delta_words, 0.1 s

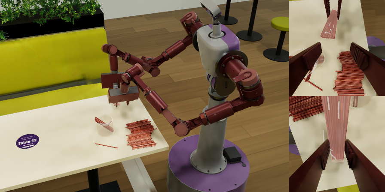R -165 1154 1656, 5 95 -31, -100 2 -10, 26. L -126 1105 1538, -13 87 48, 97 0 25, 56. Base. Camera 1255, 0 56 83, 100 0 0

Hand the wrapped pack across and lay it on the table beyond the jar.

R right 3 up 8 near 1 tipnear 2 ccw 7 tipleft 1 close 6 L left 1 down 2 away 12 tipaway 0 open 1 B500500500
